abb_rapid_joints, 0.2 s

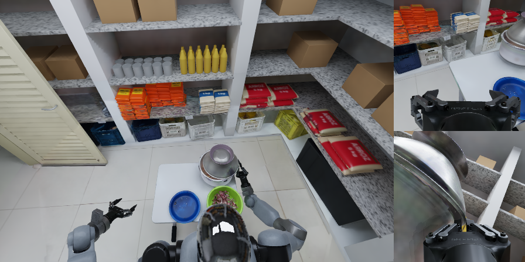R joints -48 52 -24 67 -10 43 55, 596 -253 151, 83 22 51, -6 -88 47, 9. L joints 143 -52 -113 -121 -53 34 53, 298 453 266, 73 -33 -59, -40 -92 2, 102. Camera -92 57 1283, 66 -1 -75, -5 -100 -3
T_ROB_R: MoveAbsJ [-48.3,51.5,-24.2,66.9,-9.9,42.8,54.5], vmax, fine, tool0;
T_ROB_R: g_MoveTo 9.2;
T_ROB_L: MoveAbsJ [143.3,-52.1,-112.7,-121.3,-52.6,34.1,52.6], vmax, fine, tool0;
T_ROB_L: g_MoveTo 101.8;

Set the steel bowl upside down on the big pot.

T_ROB_R: MoveAbsJ [-48.1,51.3,-24.3,67.1,-9.6,42.7,54.4], vmax, fine, tool0;
T_ROB_R: g_MoveTo 0.0;
